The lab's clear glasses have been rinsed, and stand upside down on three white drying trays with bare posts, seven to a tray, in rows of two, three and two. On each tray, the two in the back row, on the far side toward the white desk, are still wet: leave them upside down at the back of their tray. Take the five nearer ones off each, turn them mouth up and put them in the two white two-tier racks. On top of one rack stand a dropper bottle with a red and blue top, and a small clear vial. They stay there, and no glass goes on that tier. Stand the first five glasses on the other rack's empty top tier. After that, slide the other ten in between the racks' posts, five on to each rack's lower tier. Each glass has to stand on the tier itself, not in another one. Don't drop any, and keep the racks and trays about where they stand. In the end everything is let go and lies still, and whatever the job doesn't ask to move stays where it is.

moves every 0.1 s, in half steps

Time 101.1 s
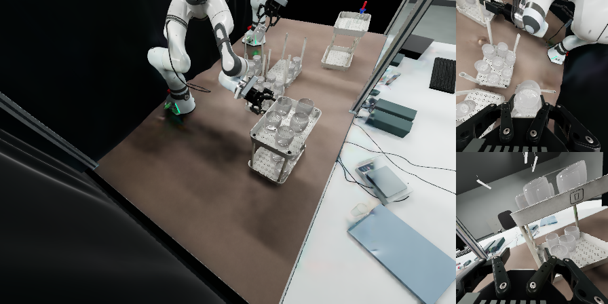C555 R555664436577520439437539433081e457576546 L548623561448582478415453526061e574549694

R564416577537498480500 L603486419492466549490
R566416578535498479500 L604484417491466551490e590540465
R567416576535498476500 L604482417491464548490e581544468
R569418577535500472500e458450457 L599480417491466548490
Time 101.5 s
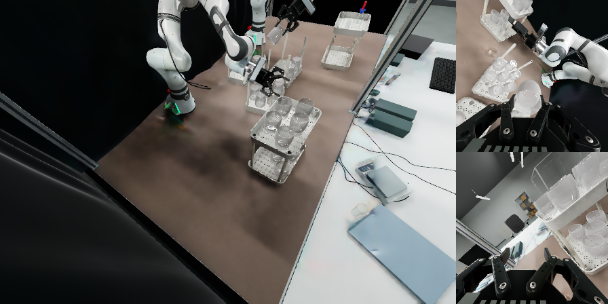C555 R569646452581521446447566447081e446563540 L571621544431559457432427509061e593558687

R571424581537500464507e471462462 L602480416491466548490
R572428579538504459507 L608484417490466550490
R576432584540504456506 L608484417491464548490
R579440595543504453500 L605480415492466546490
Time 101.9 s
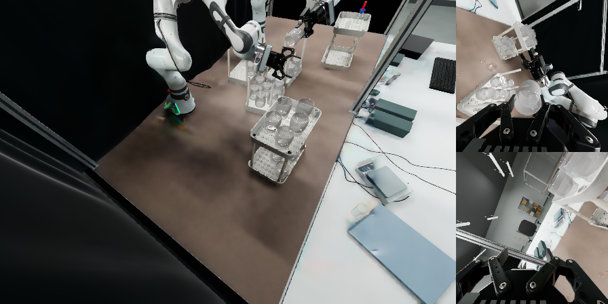C555 R585630469585510449472592472088e443558535 L594619528430531436461408499061e609571681

R573442593543500458500 L605480415491468543490
R570440590539498465500 L609480413491468543490
R561444582528494475500 L602482420491472539490
R554454571517492482500 L592482426493476533490
